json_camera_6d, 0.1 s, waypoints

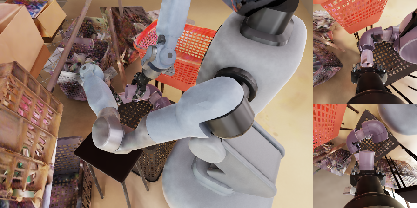R -113 -54 1007, -47 42 78, 12 90 -41, 69. L -201 -25 1164, 25 34 91, 57 71 -42, 62. Camera 1334, 0 -61 -79
{"right": {"position": [-0.113, -0.054, 1.007], "rotation": [0.872, 0.099, 0.479, 0.124, 0.903, -0.411], "gripper": 0.069}, "left": {"position": [-0.201, -0.025, 1.164], "rotation": [0.784, -0.621, 0.016, 0.570, 0.709, -0.416], "gripper": 0.062}}

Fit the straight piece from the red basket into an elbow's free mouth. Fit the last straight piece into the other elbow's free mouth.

{"right": {"position": [-0.110, 0.029, 1.021], "rotation": [0.820, -0.021, 0.572, 0.338, 0.825, -0.454], "gripper": 0.028}, "left": {"position": [-0.200, -0.026, 1.163], "rotation": [0.778, -0.628, 0.012, 0.578, 0.709, -0.405], "gripper": 0.021}}
